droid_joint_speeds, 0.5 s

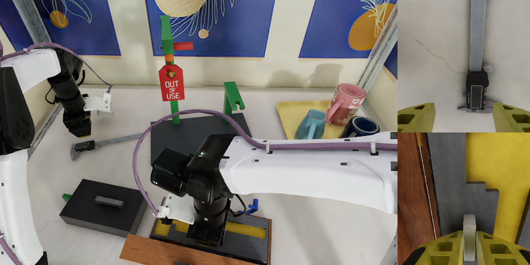R joints 65 102 75 -61 1 -14, 138 -12 77, 1 1 -100, 98 -17 1, 9. L joints 8 127 111 -68 1 80, 450 369 72, 7 1 -100, -94 -32 -7, 49. Camera -81 -9 606, 70 4 -71, 5 -100 -1

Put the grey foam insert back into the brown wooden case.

[0.00, 0.00, 0.00, 0.01, 0.01, 0.00, 1.00, 0.00, 0.01, 0.01, 0.00, 0.01, 0.00, 0.49]
